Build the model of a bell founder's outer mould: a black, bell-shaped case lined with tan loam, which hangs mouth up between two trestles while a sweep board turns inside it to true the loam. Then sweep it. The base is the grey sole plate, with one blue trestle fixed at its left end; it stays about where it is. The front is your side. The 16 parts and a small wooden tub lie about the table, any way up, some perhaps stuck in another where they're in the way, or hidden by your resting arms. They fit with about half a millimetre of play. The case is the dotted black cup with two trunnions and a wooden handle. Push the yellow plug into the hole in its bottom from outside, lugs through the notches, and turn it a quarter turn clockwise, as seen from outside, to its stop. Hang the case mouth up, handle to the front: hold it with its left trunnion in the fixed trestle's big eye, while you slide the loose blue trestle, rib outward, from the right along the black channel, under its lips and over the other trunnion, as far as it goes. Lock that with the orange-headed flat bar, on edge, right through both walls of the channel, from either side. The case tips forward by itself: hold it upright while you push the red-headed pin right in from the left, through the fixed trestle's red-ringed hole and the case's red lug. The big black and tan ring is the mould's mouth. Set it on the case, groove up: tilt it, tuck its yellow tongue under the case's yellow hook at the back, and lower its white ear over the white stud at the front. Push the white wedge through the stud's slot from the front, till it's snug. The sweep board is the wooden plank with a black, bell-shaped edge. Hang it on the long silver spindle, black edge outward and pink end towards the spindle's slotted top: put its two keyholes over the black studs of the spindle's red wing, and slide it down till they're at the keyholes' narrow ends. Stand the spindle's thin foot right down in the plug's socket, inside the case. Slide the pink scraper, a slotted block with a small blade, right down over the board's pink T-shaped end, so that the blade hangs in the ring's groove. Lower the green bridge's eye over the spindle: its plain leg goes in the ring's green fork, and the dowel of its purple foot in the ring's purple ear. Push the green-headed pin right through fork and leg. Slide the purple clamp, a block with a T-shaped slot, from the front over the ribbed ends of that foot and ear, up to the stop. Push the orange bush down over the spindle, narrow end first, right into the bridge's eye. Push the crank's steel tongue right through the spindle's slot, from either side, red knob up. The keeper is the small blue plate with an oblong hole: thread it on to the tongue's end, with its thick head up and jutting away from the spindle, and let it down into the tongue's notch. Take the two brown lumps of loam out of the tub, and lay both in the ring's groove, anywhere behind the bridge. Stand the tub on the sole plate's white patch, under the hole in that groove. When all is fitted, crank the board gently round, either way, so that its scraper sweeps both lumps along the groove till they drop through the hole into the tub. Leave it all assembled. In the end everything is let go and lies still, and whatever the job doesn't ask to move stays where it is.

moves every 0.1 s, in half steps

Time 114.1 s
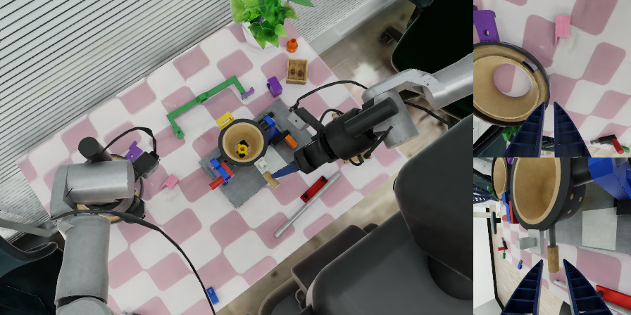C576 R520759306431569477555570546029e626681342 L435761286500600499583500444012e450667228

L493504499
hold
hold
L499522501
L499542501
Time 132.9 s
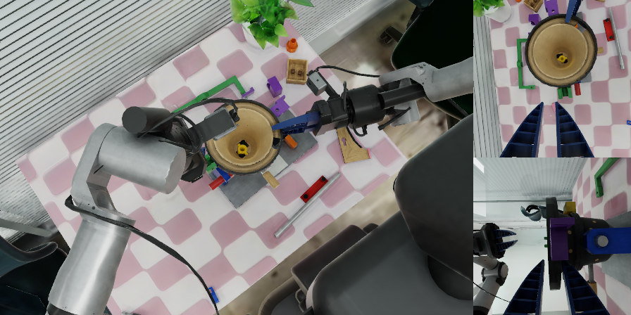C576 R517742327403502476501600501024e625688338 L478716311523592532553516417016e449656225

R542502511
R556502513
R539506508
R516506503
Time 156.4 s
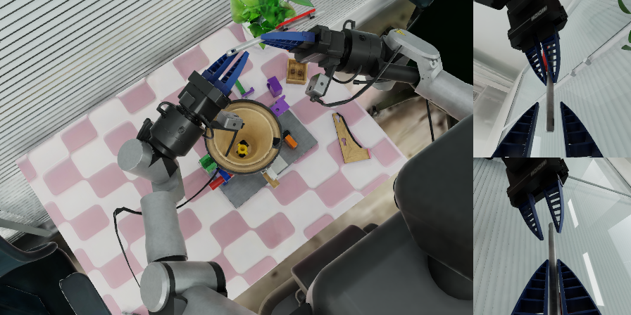C576 R508701363404472498527406478012e625707318 L499701355563473573454563562030e475701245

L516494518
L512494516
L515494516
L511498512
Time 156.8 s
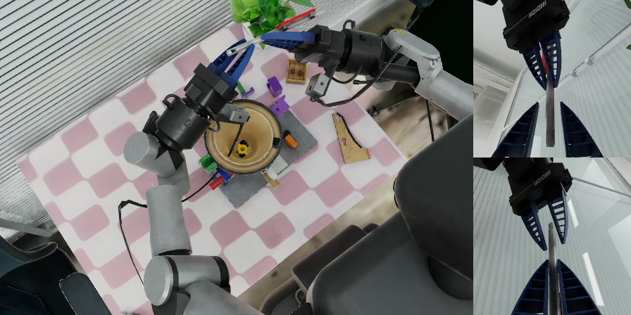C576 R508701363404472498527406478012e625707318 L502700358562473573454563562030e476700247

L507500507
L504500504499500501470
L504500501499500501470
L503500500501502501484e507504504
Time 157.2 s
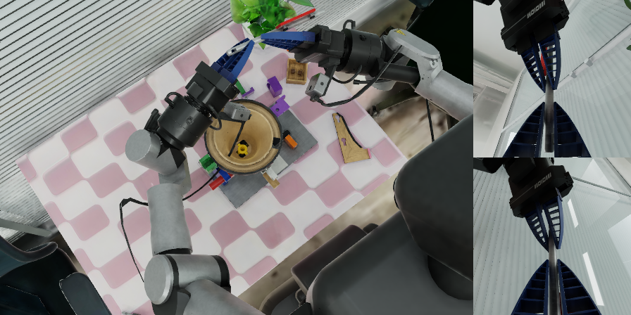C576 R508701363404472498527406478012e625707318 L502700359562474574453563562012e476700248

L500500500500502500490e509504505
L500500500501500499490
L500500500501500499490
hold
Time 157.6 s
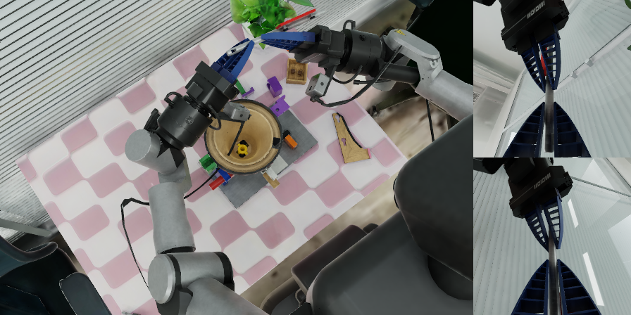C576 R508701363404472498527406478012e625707318 L502700359563473573454563563012e477701249

hold
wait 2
R500500500500500500514
R500500500500500500514
R499500499500500500511
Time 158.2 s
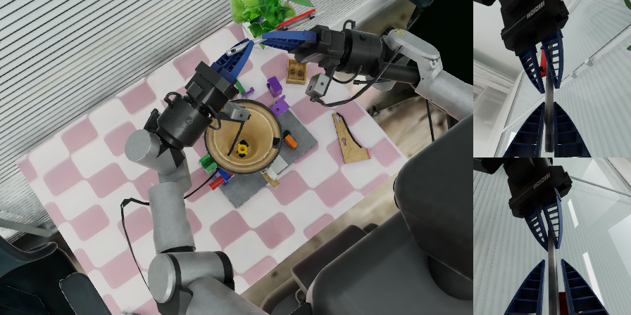C576 R508701363404472498527406478024e625707318 L502700359563473573454563563012e477701249

hold
hold
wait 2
R510504501
R520508502
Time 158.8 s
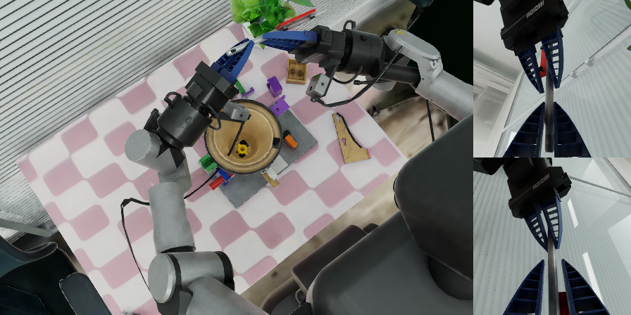C576 R509701363404472498528406478025e626707318 L502700359563473573454563563012e477701249

R541514502
R554518503
R537516504
R514508505
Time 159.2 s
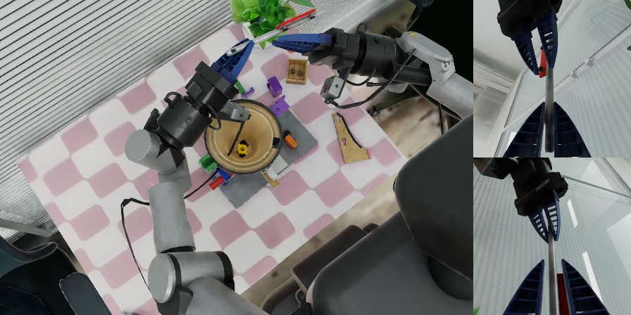C576 R516703363404472498528406478025e629707316 L502700359563473573454563563012e477701249

R504502501
R503502503
R503502503
hold
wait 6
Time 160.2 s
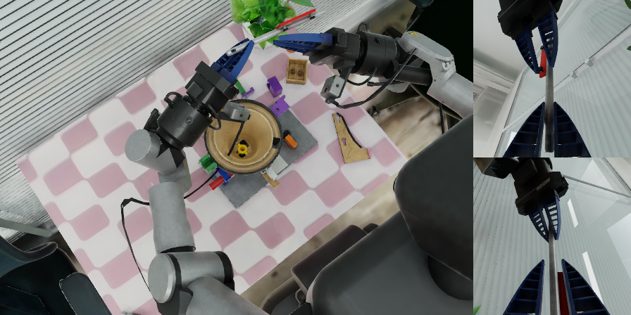C576 R516704363404472498527406478025e630706316 L502700359563473573454563563012e477701249

R512512495493502496519
R525524487483502492519
R548550474465502485511
R566570463455504478500
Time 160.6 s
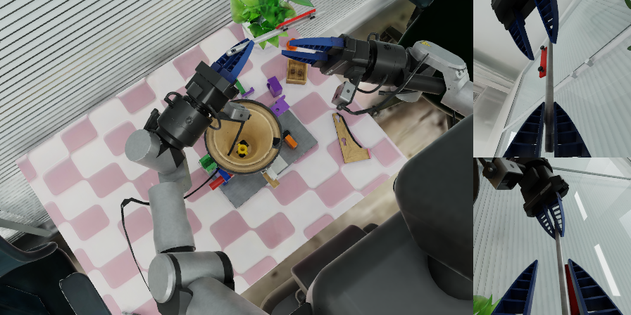C576 R524710361402480505520402495043e639704311 L502700359563473573454563563012e477701249

R578584455448504474500
R583586453445504474500
R583588453446504473500
R583586453446504473500
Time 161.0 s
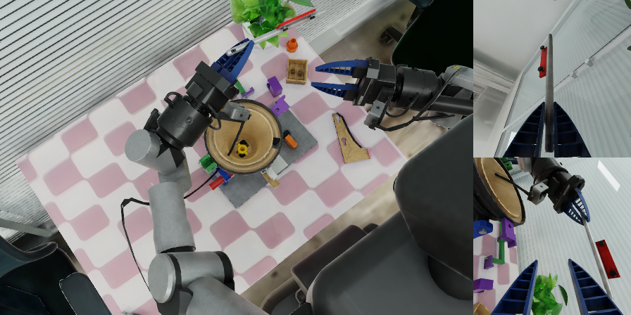C576 R540728352401501512503406534043e655694304 L502700359563473573454563563012e477701249

R583586453445504474500
R583586453443504473500
R583586453445504472500
R582586451446504473500
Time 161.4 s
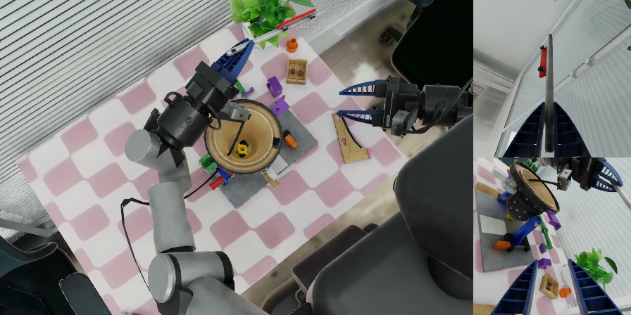C576 R557745344404524510489428569043e664682304 L502700359563473573454563563012e477701249

R582586451446504473500
R585586453446504473500
R586584456445502474500
R584586455445502474500
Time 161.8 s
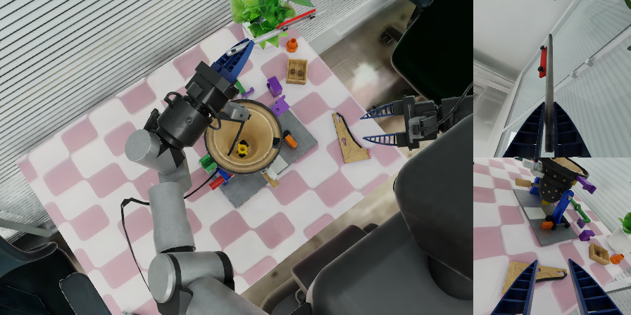C576 R574762334410543499482464592043e665674310 L502700359563473573454563563012e477701249

R580582459449504473500
R577578459451504474500
R557556470465500482500
R539540481478500488500
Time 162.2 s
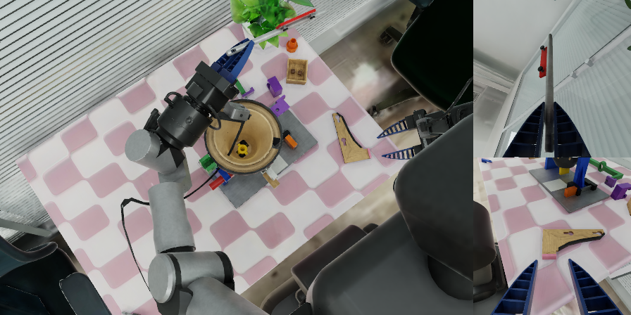C576 R588775327417554486481497598043e662673316 L502700359563473573454563563012e477701249

R518518492488500495500
R504508496
R497502497
R498502496
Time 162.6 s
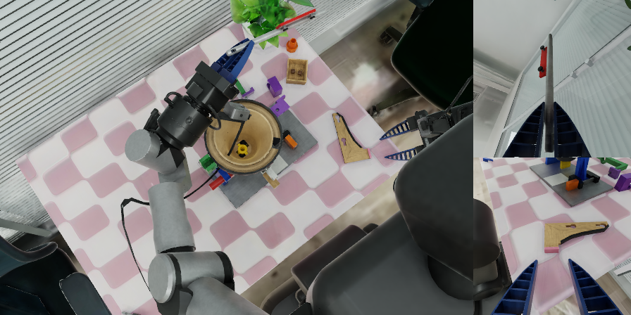C576 R589777327418555484481500598043e661675317 L502700359563473573454563563012e477701249

R498500496
R498500496
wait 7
R484512497
R467522495
R464522498
R472520499
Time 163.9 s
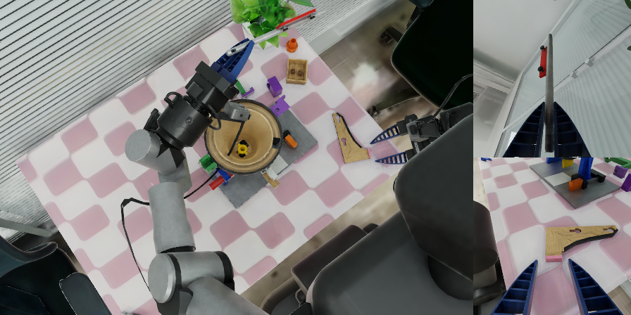C576 R584780325418555483481501598043e660678317 L502700359563473573454563563012e477701249

R479516500
R483512498
R490510502
R493508502
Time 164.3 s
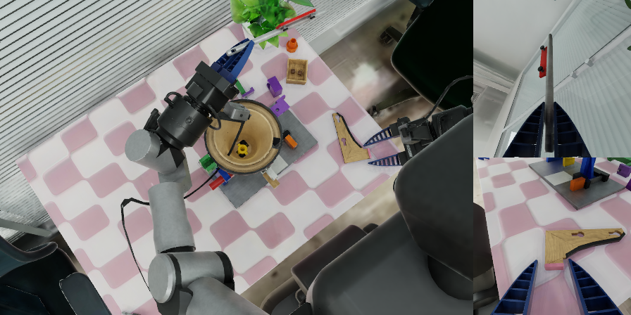C576 R580782325418554483481501598044e658681317 L502700359563473573454563563012e477701249

R499504504501502499460
R501502501501502499460
R503502500501500499471
R504502501501500499475
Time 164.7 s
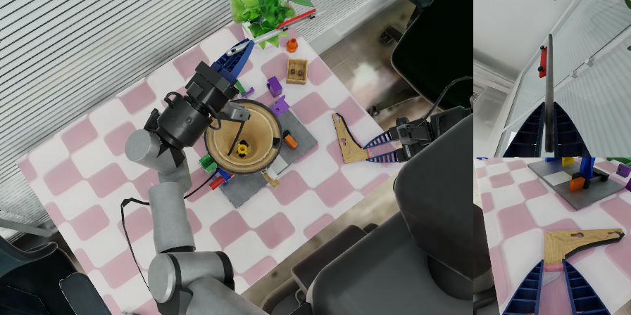C576 R580783325418555484481500598026e658681317 L502700359563473573454563563012e477701249

R504502504501500499475
R504502504501500499475
R503502503
R503502503
R504502504
R506502503
R506502503
R506502503
R506502503
R504502504
R503502503
R503502503
R503502503
R503502503
R503502503
R503502503
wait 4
R501494501
R501486501
R493464496493500499490
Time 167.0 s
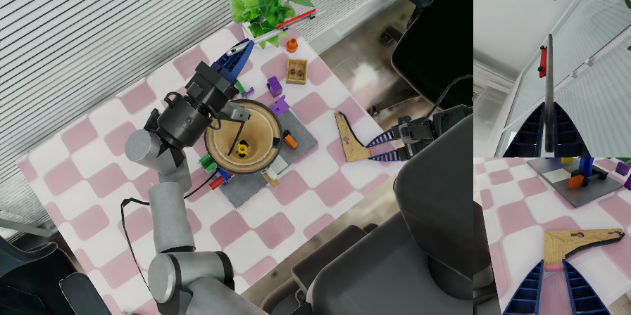C576 R581781326419557484482501598026e659678318 L502700359563473573454563563012e477701249

R481444494486502501490
R466428493467504500490
R454418488452504497490
R444408490446504497490
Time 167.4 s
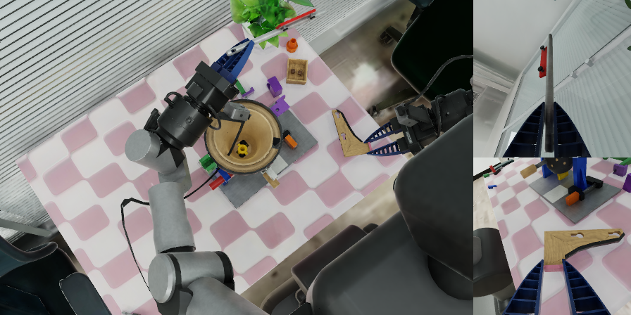C576 R576768325420554474488528595026e657669326 L502700359563473573454563563012e477701248

R441406487443504497490
R441408487442504496490 L504500496493502507490
R440408489440504497490 L505500491488506513490
R441408487440504497490 L507500480477512525490
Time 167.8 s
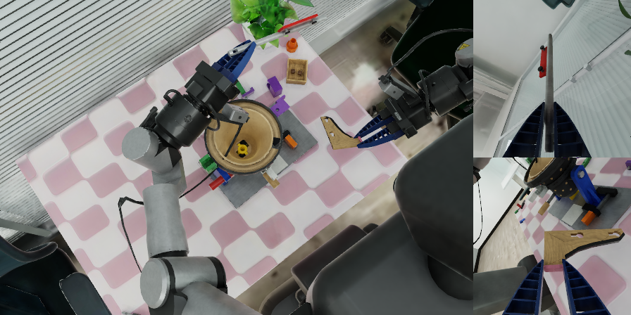C576 R565750323420542457495567574026e651664334 L503700358567483572452565560012e473698246

R443410492440504495490 L513500477468516533490
R443408489439504496490 L516494471467518540490
R443406489440506497490 L517498469464520543490
R444408487440506495490 L517496469463522544490
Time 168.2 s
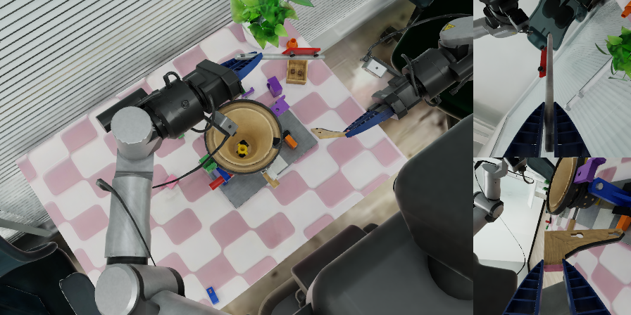C576 R554732322419525447504593537026e646664338 L507700352576521562442565549012e460681244

R444408487439506496490 L516494471463522544490
R444408487439506496490 L516494471463522544490
R447408487439504496490 L513494471464520543490e508410551
R448404486439504496490 L510492474464520543490e524422560
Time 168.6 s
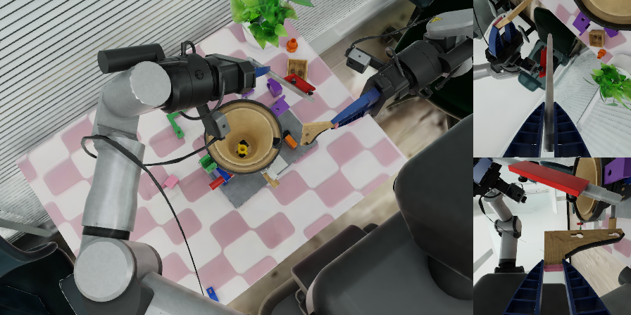C576 R544714322416505445511599493026e642665340 L510700345572559538430559541012e459660253

R448406483438504497490 L512492475464520543490
R450408484440504497490 L514490475464522543490
R451414485442506496490 L513490474462520542490
R464438498456504498490 L510490477465518539490
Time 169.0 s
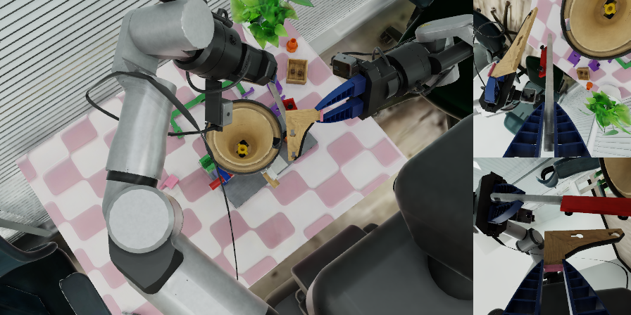C576 R534698321413487452513587453026e641665341 L513699338554584507421547538012e471646268

R476462508469500499490 L512492478468518538490
R487484515483500501490 L508494485476512530490
R496498513494498503490e494520497 L507494493484508518490
R499500504 L497498497492502509490
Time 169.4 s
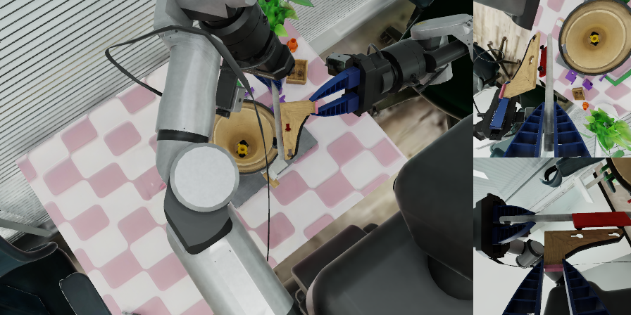C576 R531697324413484454514582444026e640667341 L515698334538592489416539538012e486641278

R499494499
R500492494 L496500502
R500492494 L496500502
R500492494 L496500502
R500492494
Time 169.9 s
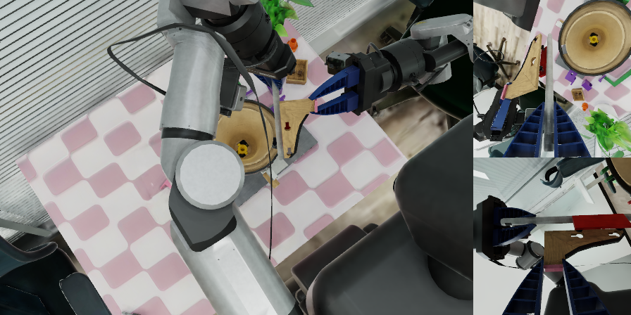C576 R531697325413484454514582444026e640668341 L515698335537592489416539538012e487641279

R501492493
R500492492
R500492492
R500492492
R499494504
R499498516499498504490
R500504518
R499504513
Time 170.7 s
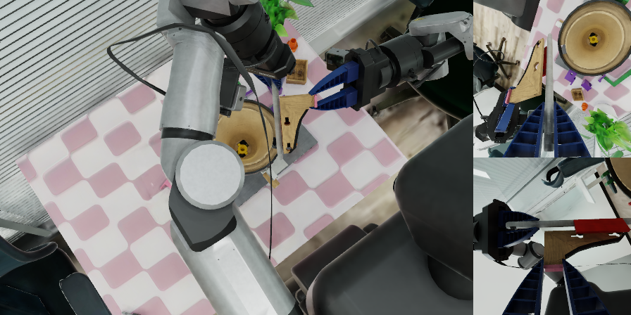C576 R531698328413483454513582444026e638669342 L515698335537592489416539538012e487641279

R499500504
hold
R501496496
R500496497
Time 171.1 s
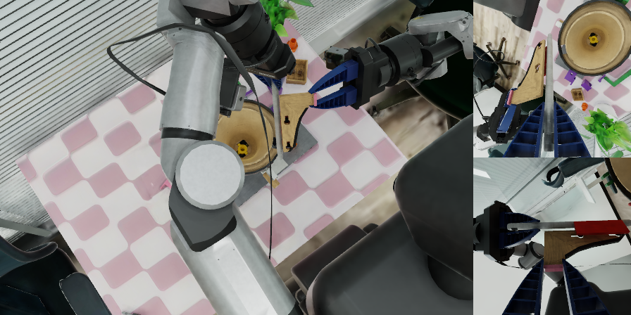C576 R531698328413482454513582444026e638670342 L515698335537592489416538538012e487641279

hold
hold
R500498497
R500498497
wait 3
R501500501
R502502504
R500504506
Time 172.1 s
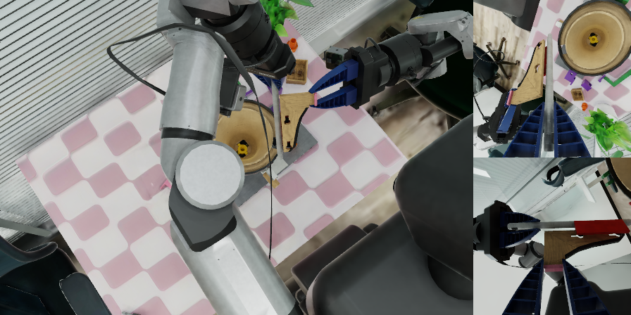C576 R532698328413482454513582444026e637670342 L515698335537592489416538538012e487641279

R499504507
R500504506
R500504506
hold
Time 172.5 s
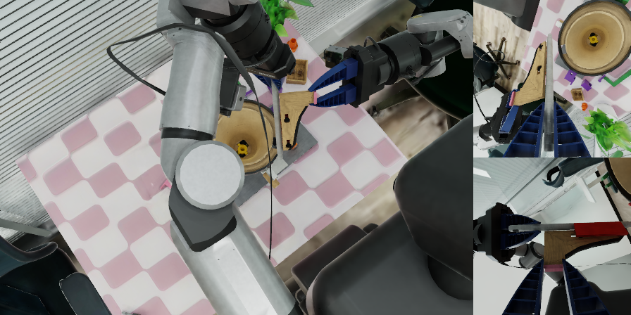C576 R531699329413482454513582444026e637671342 L515698335537592489416539538012e487641279

hold
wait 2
R500502503
R499504507
R499506507
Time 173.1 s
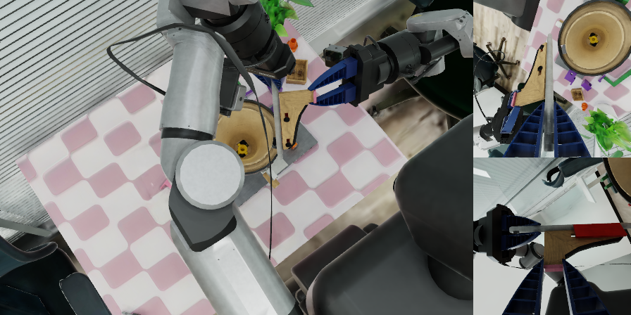C576 R531699330413482454513582444026e636671342 L515698335537592489416538538012e487641279

R499504504
hold
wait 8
R501504499
R501506496
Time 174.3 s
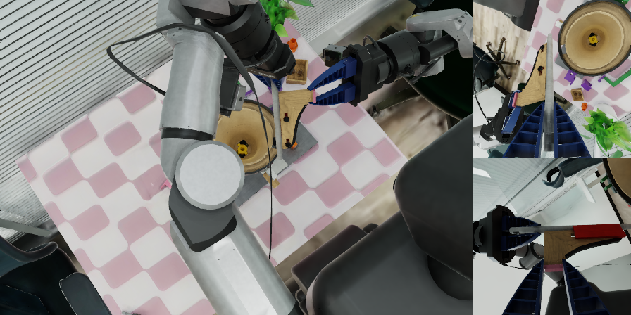C576 R531699330413482454513582444026e636672342 L515698335537592489416538538012e487641279

R501508496
R503510494
R503510494
R503510494
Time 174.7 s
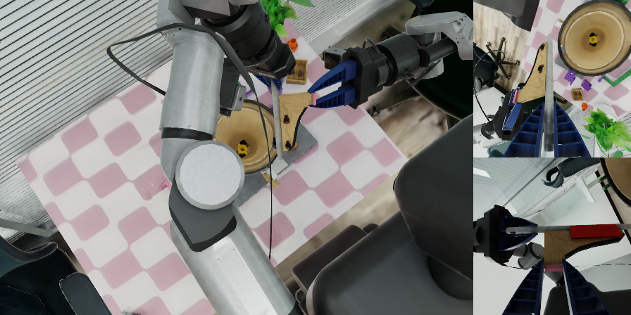C576 R532701329413482453513582444026e636672342 L515698335537592489416538538012e487641279

R503510494
R503510494
R503510494
R503510494
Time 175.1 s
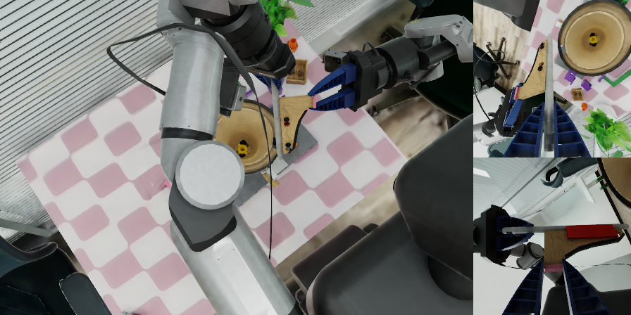C576 R532702329413481454513582444026e636673341 L515698335537592489416538538012e487641279

R501508496
R501506496
R503506497
R503506497
R503506497
R503506497
R503506497
R503506497
R503506497500498500514
R503506497500498500509
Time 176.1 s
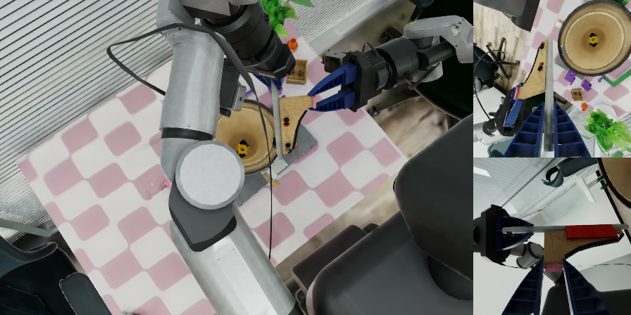C576 R532703328414481453513582444031e636674341 L515698335537592489416539538012e487641279

R501506496500500500506
hold
hold
hold
R509500502
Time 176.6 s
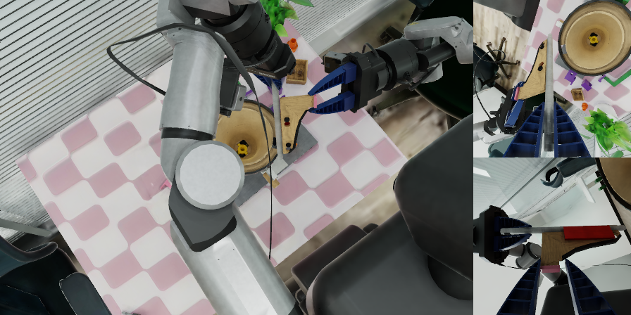C576 R532703328414481453512582444034e636674341 L515698335537592489416539538012e487641279

R517502508
R536508519
R548512527
R532510521
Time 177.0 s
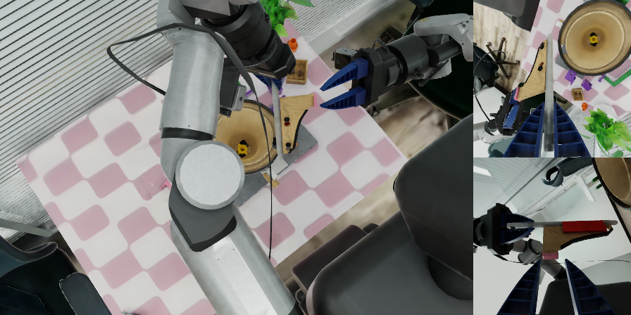C576 R539704332414481453512582444034e637674341 L515698335537592489416539538012e487641279

R512506508
hold
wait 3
L500484500504506498490
L500468500508512497490
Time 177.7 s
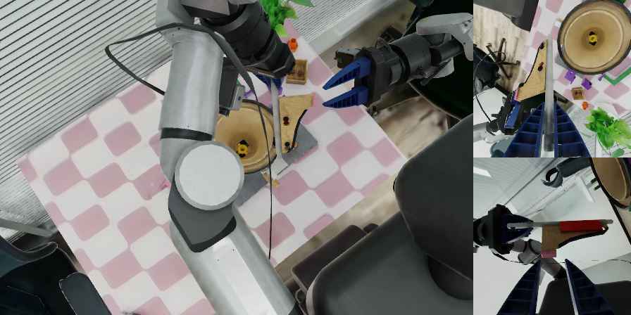C576 R539705332414481453512582444034e637674341 L515696335537592489417538541012e486639278

L494440495517524496490
L488424486524534495490
L466440469529540494490
L447466452531546493490
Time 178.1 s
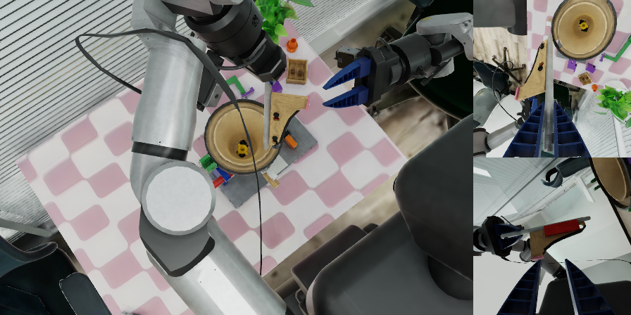C576 R540705332414481453512582444034e637674341 L510684330539592496433531567012e478635271

L445512450531544493490
L457542458532542491490e420524428
L476578473526540492490e442542448
L489602488524538495490
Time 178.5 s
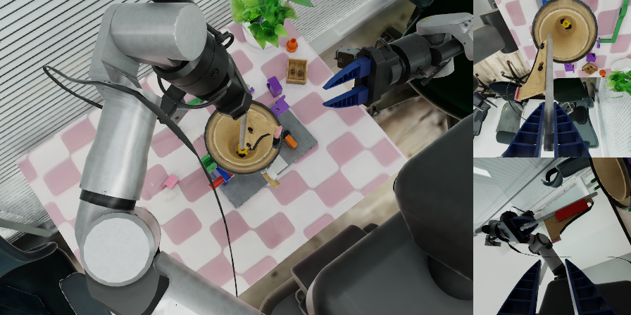C576 R540705332414481453512582444034e637674341 L502694324543590504459515590012e463641258

L503614494524538495490
L503610497524536492490
L503596497518528492490
L503586497512520495490
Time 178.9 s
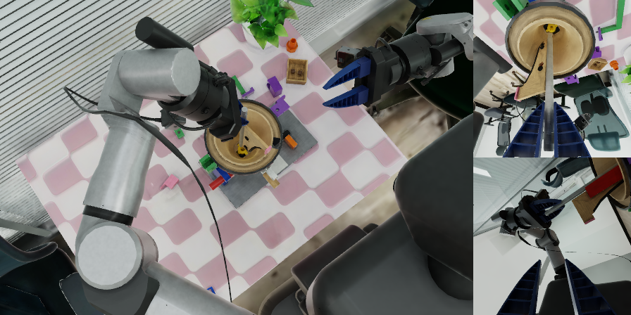C576 R540705332414481453512582444034e637674341 L502715324548587508482501598012e459653255

L504556498507512498490e498546496
L504532496e500532497
L506508500
L503502500
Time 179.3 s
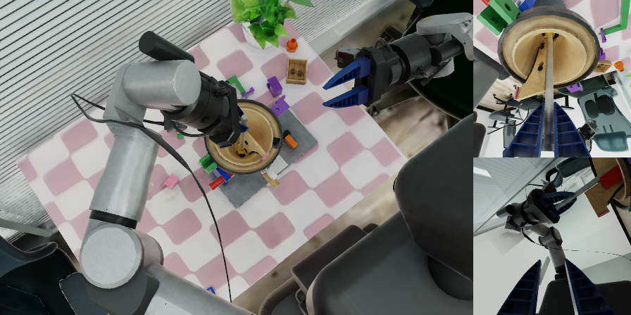C576 R540705332414481453512582444034e637674341 L502722324549587507486500599012e459659254

L504498501
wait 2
L503504500501498499490
L501508499501496499490
L499508499
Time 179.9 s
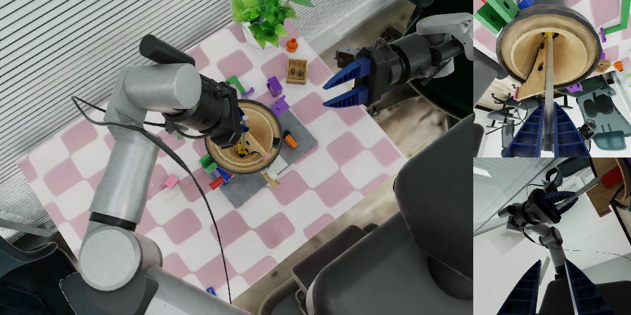C576 R540705332414481453512582444034e637674341 L502723324549587509484499599012e459659254

L499502499
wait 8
L500504500
L500506500
L500508500
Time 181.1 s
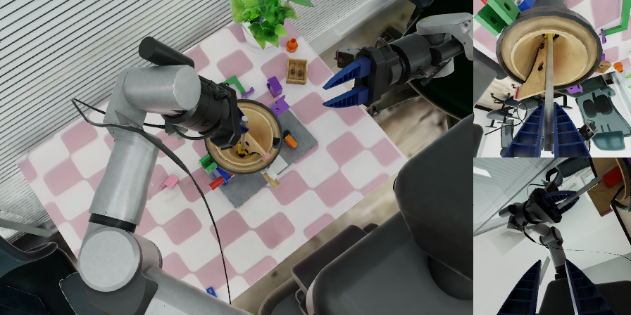C576 R540705332414481453512582444034e637674341 L502723323549587509484499599012e459660253

L500510500
L500510500
L500510500
L500510500
